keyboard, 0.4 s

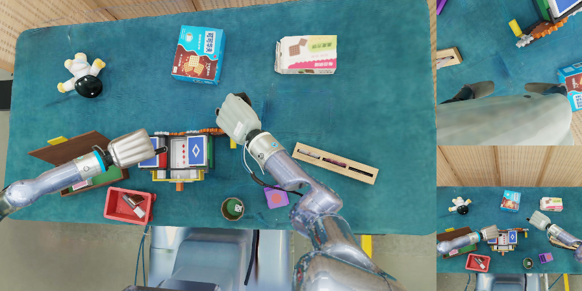R -76 717 140, 8 99 15, -85 -2 53, 44, tips -7 94 120, -20 138 141, -25 92 89, -46 87 89, -60 89 72. L -359 781 63, 0 96 -29, 94 10 33, 60, tips 30 88 123, 48 146 135, 43 85 81, 56 87 66, 71 88 55. Camera 906, -19 98 10, 98 19 0

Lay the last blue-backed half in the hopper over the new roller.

R> x2 L> f5 e1 j1 x18
